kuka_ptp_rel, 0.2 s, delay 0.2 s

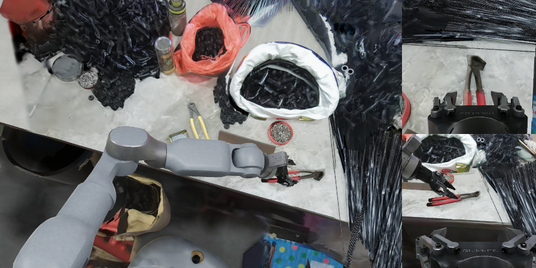R joints -9 -27 -86 136 61 12 10, 297 -337 179, 79 22 -58, 27 -96 0, 101. L joints 12 -74 56 -72 -62 32 -3, 550 -191 38, 36 -60 -71, -86 -51 0, 62. Camera 160 -7 1143, 31 16 -94, 46 -89 0

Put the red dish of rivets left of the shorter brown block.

R: GRIP(101.8)
L: PTP_REL {A1 1.66, A2 2.44, A3 -1.45, A4 -8.46, A5 -12.55, A6 -0.81, A7 -21.00}
L: GRIP(101.5)
